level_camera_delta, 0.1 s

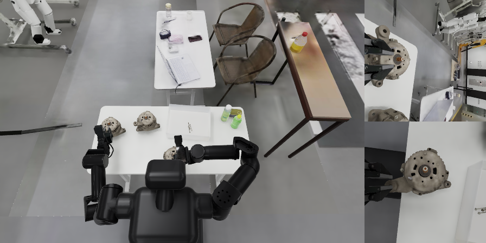R 16 1234 397, -2 99 10, 99 0 13, 14. L -476 1226 618, -18 47 86, 98 1 20, 19. Camera 1430, 2 87 49, 100 -3 0

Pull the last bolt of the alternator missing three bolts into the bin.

R460523491497510499505 L500500500500500500501
